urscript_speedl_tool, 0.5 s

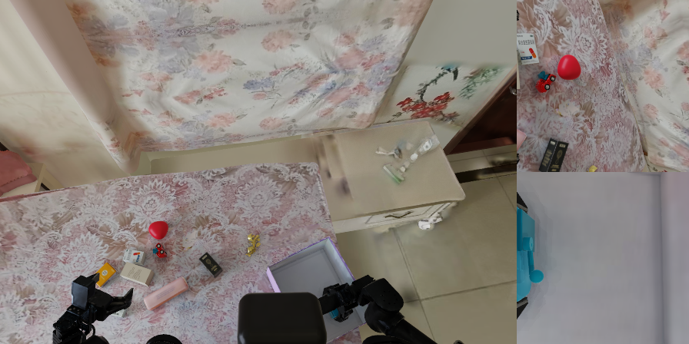R 270 1333 194, -22 97 -10, -38 1 92, 74. L -397 1108 231, 30 58 76, 93 0 -37, 107. Camera 1359, 1 88 47, 100 -1 0

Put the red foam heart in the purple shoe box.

speedl(in_tool([0.001, 0.003, -0.007, -0.02, 0.02, 0.00]), a=5) # right
rq_move(30) # right
speedl(in_tool([0.000, 0.000, 0.000, 0.00, 0.00, 0.00]), a=5) # left
rq_move(0) # left
